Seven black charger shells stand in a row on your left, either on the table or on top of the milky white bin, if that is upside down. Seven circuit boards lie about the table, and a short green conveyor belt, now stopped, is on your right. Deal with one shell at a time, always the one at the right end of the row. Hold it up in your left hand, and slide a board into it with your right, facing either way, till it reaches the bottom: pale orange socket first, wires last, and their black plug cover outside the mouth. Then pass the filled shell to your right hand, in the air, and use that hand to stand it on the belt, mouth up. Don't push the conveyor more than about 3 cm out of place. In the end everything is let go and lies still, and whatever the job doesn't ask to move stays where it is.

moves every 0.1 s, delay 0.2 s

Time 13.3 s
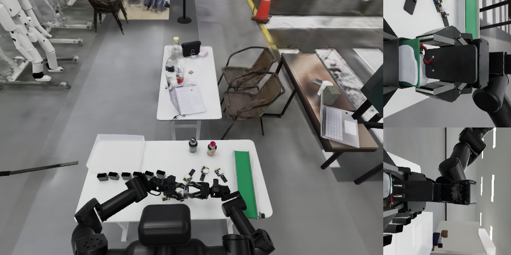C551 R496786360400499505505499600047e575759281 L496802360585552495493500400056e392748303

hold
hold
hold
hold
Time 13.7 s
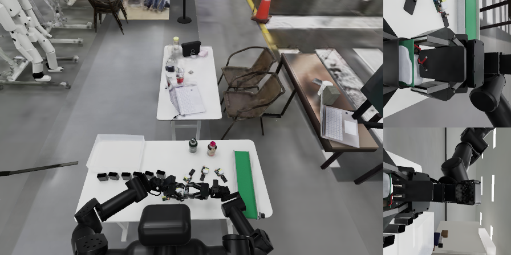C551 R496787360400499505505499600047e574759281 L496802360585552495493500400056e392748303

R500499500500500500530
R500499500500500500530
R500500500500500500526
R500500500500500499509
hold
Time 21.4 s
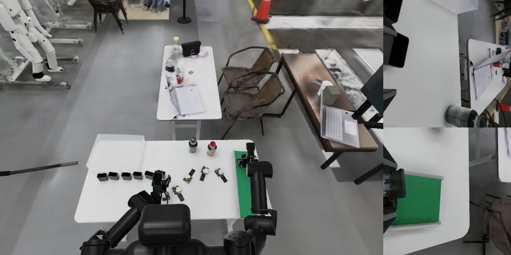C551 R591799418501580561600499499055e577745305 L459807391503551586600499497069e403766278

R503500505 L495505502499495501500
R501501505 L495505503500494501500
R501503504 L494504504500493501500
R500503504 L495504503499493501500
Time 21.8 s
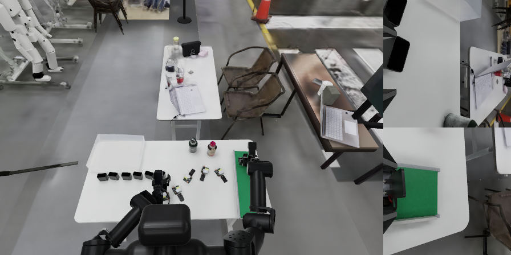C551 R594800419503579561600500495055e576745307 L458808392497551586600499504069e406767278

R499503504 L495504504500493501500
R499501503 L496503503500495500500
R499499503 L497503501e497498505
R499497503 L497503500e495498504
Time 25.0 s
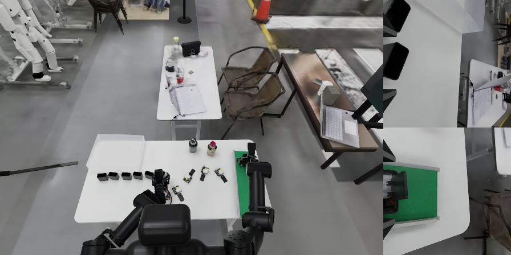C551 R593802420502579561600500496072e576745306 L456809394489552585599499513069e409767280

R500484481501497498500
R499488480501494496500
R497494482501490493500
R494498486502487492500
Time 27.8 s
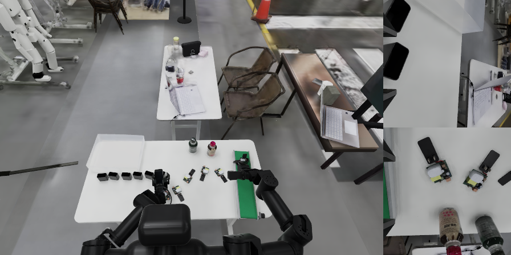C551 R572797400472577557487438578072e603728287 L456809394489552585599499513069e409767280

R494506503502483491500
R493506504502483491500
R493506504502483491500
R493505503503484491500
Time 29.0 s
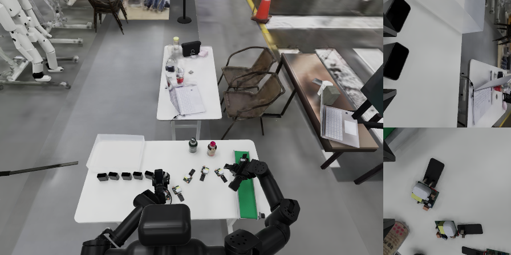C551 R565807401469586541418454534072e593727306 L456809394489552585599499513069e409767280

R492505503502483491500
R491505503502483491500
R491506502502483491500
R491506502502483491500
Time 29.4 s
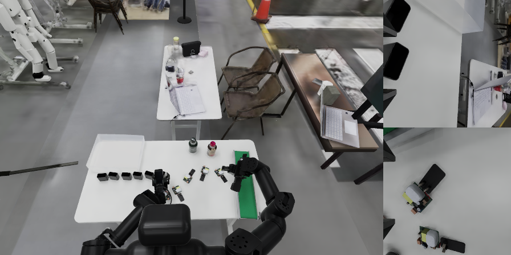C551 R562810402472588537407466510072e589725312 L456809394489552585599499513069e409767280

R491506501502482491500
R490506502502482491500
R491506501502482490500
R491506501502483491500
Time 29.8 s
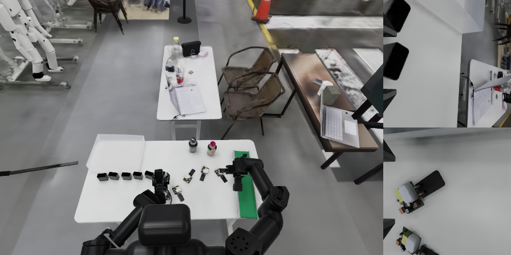C551 R560813402475591534403479485072e586723316 L456809394489552585599499513069e409767280

R492503501501490495500
R493503501500492495500
R495504501501489494500
R492505500501488494500
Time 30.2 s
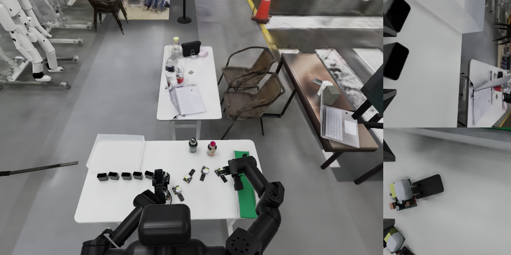C551 R559815403480593532406490468072e584722319 L456809394489552585599499513069e409767280

R494505500501488494500
R492505501501487494500
R494503500501492496500
R495500499
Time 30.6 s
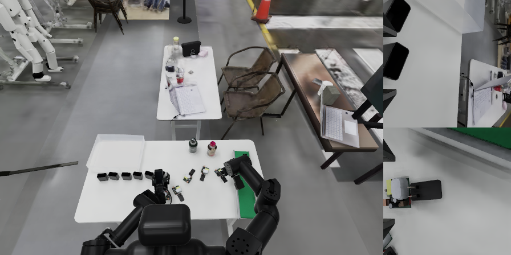C551 R557818403483594530412499452072e582722320 L456809394489552585599499513069e409767280

hold
hold
hold
hold
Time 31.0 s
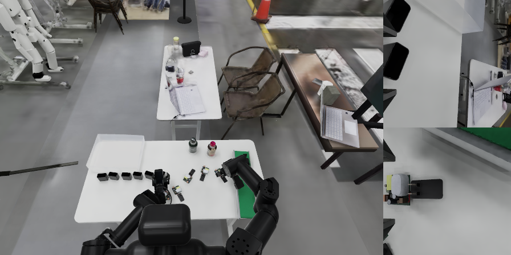C551 R556818403483594530413500450072e581722321 L456809394489552585599499513069e409767280

R501500500500500500490 L500512500
R501501500500500500490 L500525500
R501502500500500500493 L501531503
R501502500 L501529507
R500502499 L500519511
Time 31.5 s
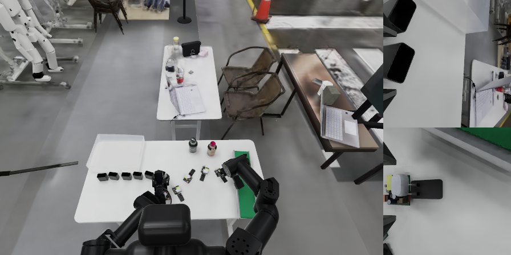C551 R556818403483594530413501450063e582722321 L455817394489552585599500513069e411767280

R500503499 L500510513e505495516
R500503499 L501503512e501495516
R500504499499499501500 L500499510
R499504499 L503499504500502501500
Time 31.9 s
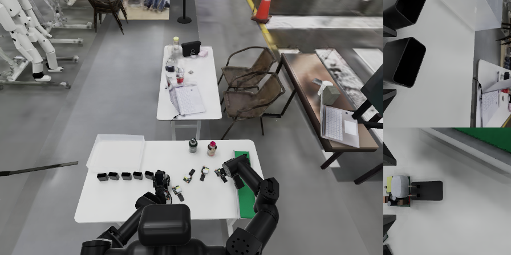C551 R556818403483594531413501450063e582722321 L455823398489552585599499513069e413767284

R500503499 L506499501500504500500
R499502500 L507498499500507500500
R499503500 L505498499501509500500e484495505
R499503499 L504497499501510500500e481494506
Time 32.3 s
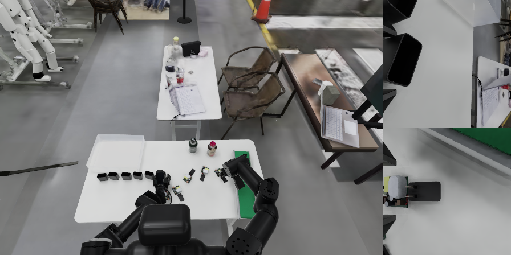C551 R556819403482594530414500449063e581722321 L456824399493552585600500508069e411765286

R499503499 L504497499501511500500
R499503499 L505497499500513499500
R499504498 L504498498500514500500
R499508498 L501497500501510500500
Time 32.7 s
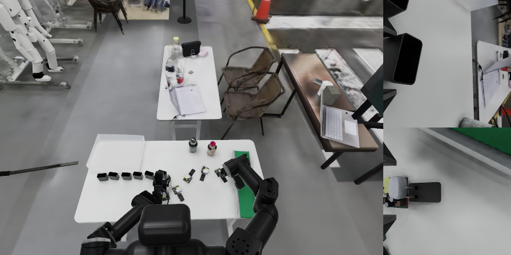C551 R557819403482594530414500450063e581722321 L458824398508552585600500491069e405763287

R499511498 L501497500501507500500
R499512497 L501497500500506500500
R498511497 L501497501500505500500
R499511497 L501497501501505500500
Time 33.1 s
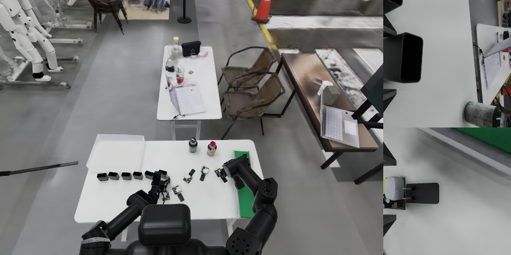C551 R557821404482594530414500449063e580723321 L458824397518552583598500479069e400762287

R499511497 L501498500501505500500
R499509497 L500498501501504500500
R498507497 L501497502
R498504498 L501497501
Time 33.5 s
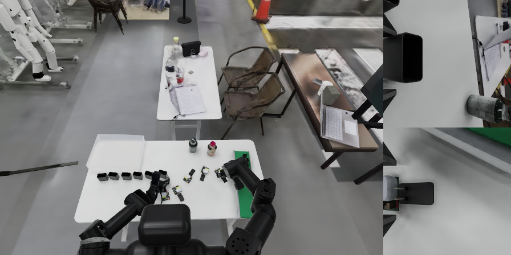C551 R557824404482594530414500449063e579724321 L458824397523552582596500473069e398761287

R499503498 L501498501
R499503498 L501498501
R499503498 L501498501
R499503498
R499501499
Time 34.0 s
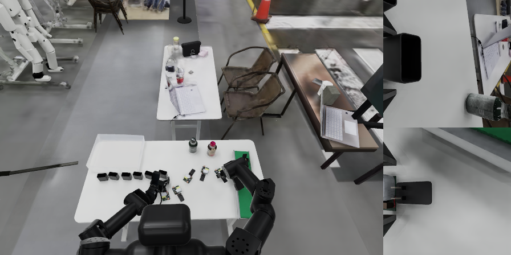C551 R556825403482594530414500449063e578725321 L458823397523552582596500472069e398760288

R500501499
hold
L501500502
L502500503
L501500502
hold
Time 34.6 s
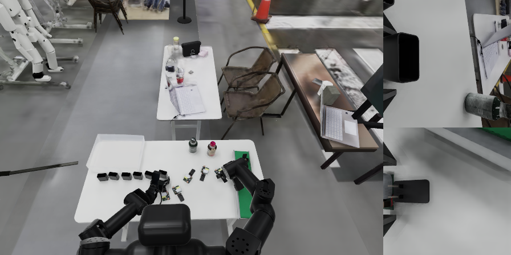C551 R556825403482594530414499449063e578725321 L459823398524551583596500472069e398760288

hold
hold
R500500500500499500460 L500501500499500500460
R500500500500499500460 L500501500499500500460
R500499501500500500460 L500501500500500500460
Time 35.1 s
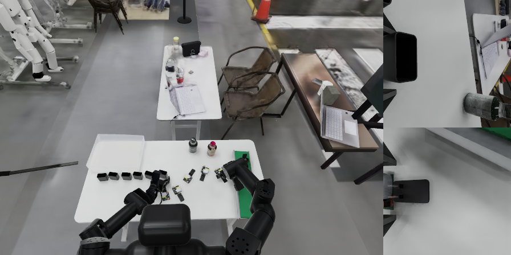C551 R556825403482594530414499449052e578725321 L459823398524551582596500472059e398760288

R500499501500500500460 L500500500500500500460
R500499501500500500460 L500500500500500500460
R500499501500500500460 L500501500500500500460
hold
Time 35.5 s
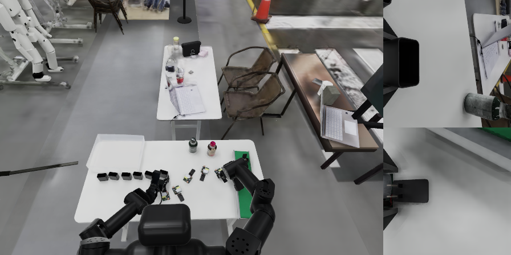C551 R556825403482594529414499449046e578725321 L459823398524551582596500472056e398760288

hold
R500495501 L500496498
R500491501 L500493497
R499484500499501500490 L501487494500501500490
R498479499498502501490 L501483491500502500490
R494476499495505502490 L502484491500504500490
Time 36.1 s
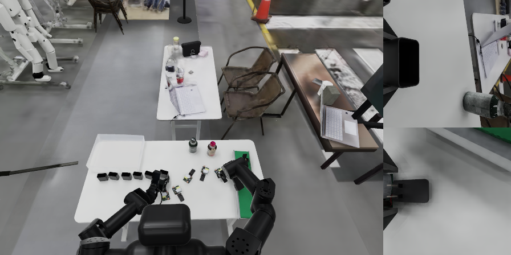C551 R556823402482594528414499449046e578724322 L460820397524552582596500472056e396760288

R492477497491507501490 L502489492500504500490
R487480496489508501490 L504492492500505500490
R484483495489510501490 L506493491500506500490
R485485494490511501490 L506495491500506500490
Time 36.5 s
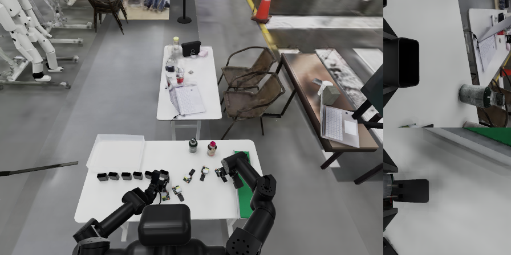C551 R553815398484598515409491460046e575720326 L462815393530552580594500465056e392758287

R485485493491512501490 L507495492500507500490
R485486493492512500490 L507496492500508500490
R484486493493512500490 L507496493501508500490
R484486492495512500490 L507496493501507501490
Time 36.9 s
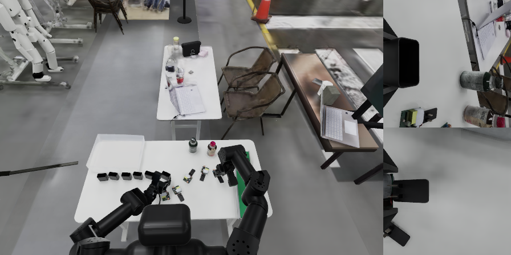C551 R548810394486599505404488476046e569719330 L465813390538552577590499456056e389757286

R484488491495512500490 L507496492500507501490
R485491488495512501490 L508495492500508500490
R484491488496512501490 L507496493501508500490
R485492487496513502490 L507496492501508501490
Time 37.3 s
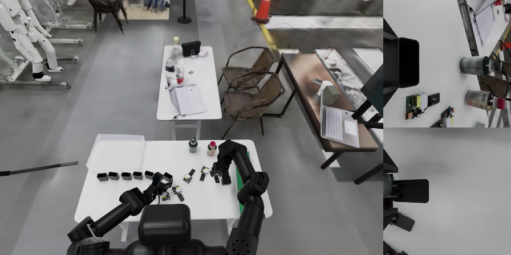C551 R542804391489599500401489493046e567720330 L468812386546552572585499447056e387755287

R486493487496513504490e518512485 L507496492500508501490
R487493486495512505490e520508484 L507495493500508500490
R492494485494511503490 L507495493501508500490
R488494486494512505490 L507496492501507500490
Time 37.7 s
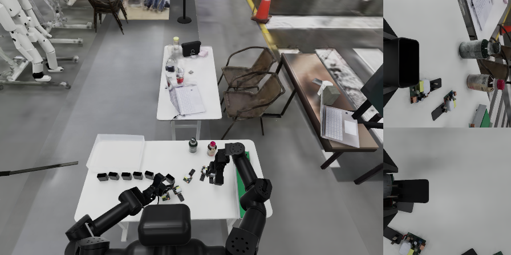C551 R535799386483599497402484513046e572726325 L472811383554552566578499437056e385753288

R487492486495513506490 L508496492500507500490
R487491486494512506490 L508496493500508500490
R487491486493512506490 L507495493501508501490
R486491487493512507490 L507496493501508501490
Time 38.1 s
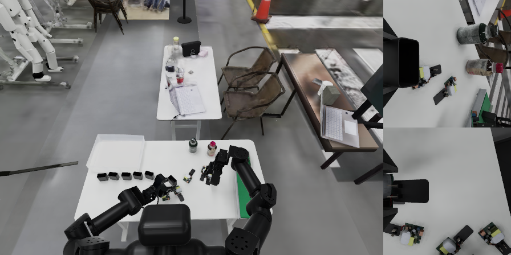C551 R530795381475596492408479532046e578729319 L476810380561552560570499429056e384752289

R486490486493512508490 L508496492500508500490
R487490486492513508490 L507496492500507500490
R487491487492513508490 L506496493501507500490
R487491487492512509490 L507496492501508500490
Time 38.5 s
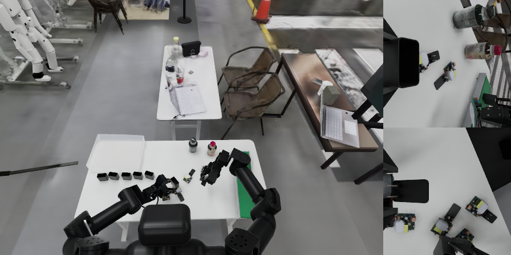C551 R524790376463592487418474551046e583732313 L479808376568552553562499422056e384751291

R487490486491512509490 L507496493501508501490
R487490487491513509490 L507496493501508501490
R486490487491513510490 L507496493500508500490e501500501
R487490486490512511490 L507496492500507500490e502501501
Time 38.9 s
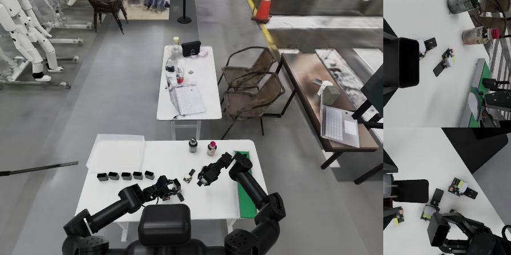C551 R518785372449584484433472569046e587734308 L483807373573552545552500415056e383750292

R487490487490512511490 L508496493500507500490
R487490487490512510490 L509496491500508500490
R487489487489512511490 L509496493501508500490
R487489487489512511490 L509496493501507500490
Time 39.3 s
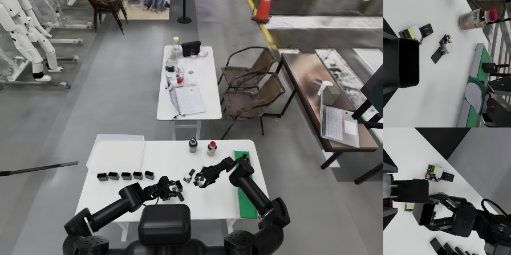C551 R512780367433572483451474583046e590735302 L486806369578552536542499409056e384749293

R487490487489512511490 L508496493500507500490
R486492487489512512490 L508496492500508500490
R486494489489512512490 L508496493501508500490
R485497491489511512490 L509496493501507500490
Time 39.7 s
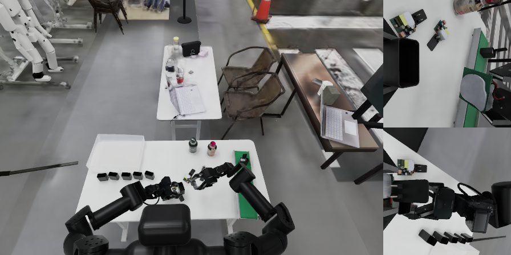C551 R506775363419557486471482594046e593737296 L490804366581552527532499405056e384748296

R485499493490509510490 L508497494500507500490
R489501494493506507490 L505498496500505500490
R491501496495504506490 L505497497501504500490
R493502498496504505490 L506497495501505500490
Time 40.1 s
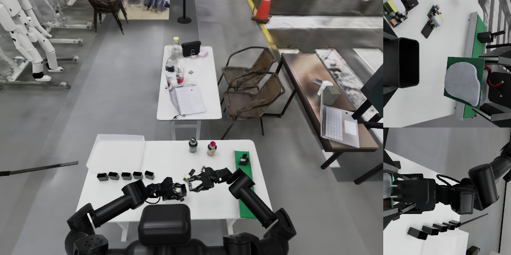C551 R500774360410543490486493599046e594739291 L493803363583552519522500402056e386748298

R494502499497503504490 L506497495500506500490
R494502498497503503490 L505498496500505500490
R494501499496503504490 L505498496501504500490
R494501498496503504490 L505498495501505500490
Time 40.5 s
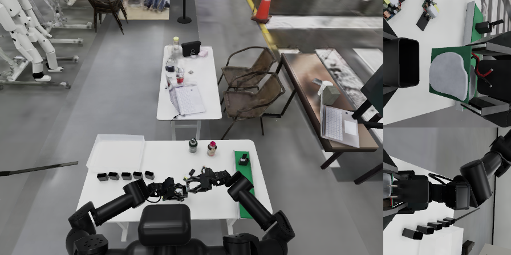C551 R497774360408538493491497600046e593741290 L495802361585552513515499401056e386747299

R496502499497503503490 L504498496500504500490
R498501498 L502498500
hold
hold
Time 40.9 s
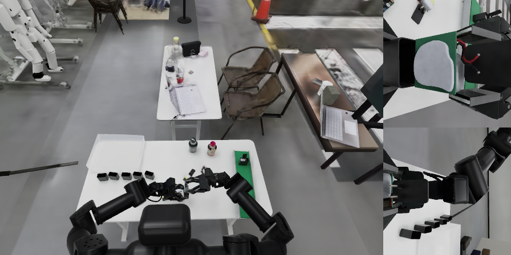C551 R496775359406534494494500600046e592742289 L497801360585552509511500401056e387747300

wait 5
R501503501501497500490
R501506502501495500490
R501506504500495500490
R501505504
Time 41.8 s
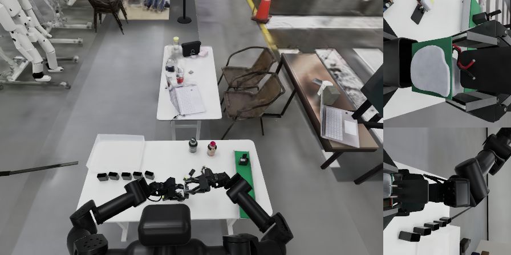C551 R496776359406534491490500600046e591743290 L497801360585552509511500401056e387747300

R501506503
R500507501
R500507501
R500507500
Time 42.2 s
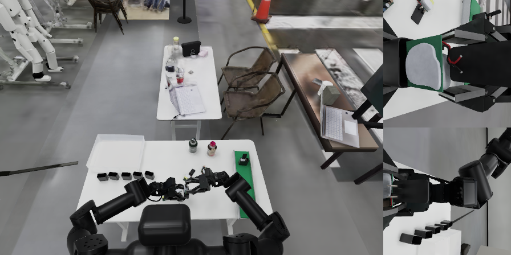C551 R496778360407534489488500599046e589745291 L497801360585552509511500401056e387747300

R500508500
R499508500
R500509499
R500509499
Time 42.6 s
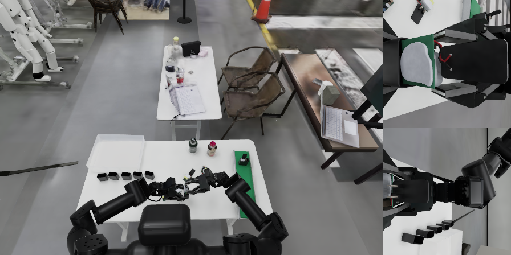C551 R496781360407534489488500599046e588745291 L497801360585552509511500401056e387747300

R500509499
R500509499
R500509499
R500509498
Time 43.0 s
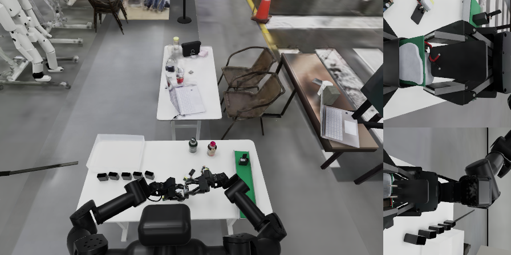C551 R496784360407534489488500599046e587747291 L497801360585552509511500401056e387747300

R500508498
R500506499
R500503499
hold
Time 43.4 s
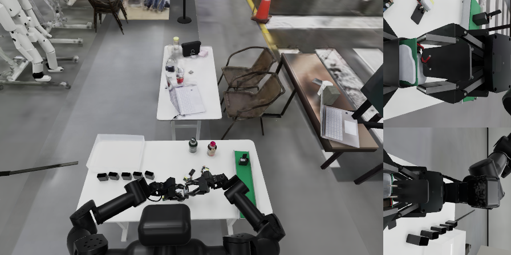C551 R496786360407534489488500599046e586747291 L497801360585552509511500401056e387747300

hold
hold
R500501499500500500531
R500501499500500500531
R500501500500500500527
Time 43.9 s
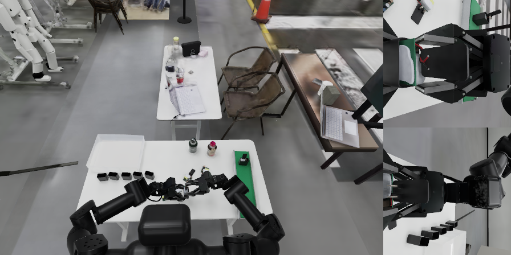C551 R496787360407534489488500599048e586747291 L497801360585552509511500401056e387747300

R500501500500500500509
hold
hold
hold
